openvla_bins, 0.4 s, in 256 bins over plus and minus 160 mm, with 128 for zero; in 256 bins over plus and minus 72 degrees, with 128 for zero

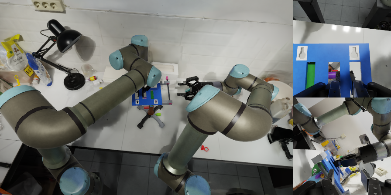R 175 -44 924, -100 2 -5, 1 -90 -43, 53. L -33 -19 961, -1 75 66, -100 1 -3, 19. Camera 1053, 2 -56 -83

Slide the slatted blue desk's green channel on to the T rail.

128 128 128 128 128 128 152 128 130 126 128 128 128 1
